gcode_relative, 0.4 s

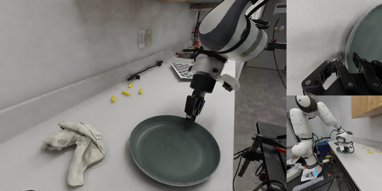R 459 64 30, 7 45 -89, 16 88 45, 34. Camera 399 485 335, 45 -77 -45, -86 -51 0

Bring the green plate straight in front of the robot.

G91 G1 X0.4 Y-0.2 Z0.7 A0.0 B0.0 C0.0 S34.9
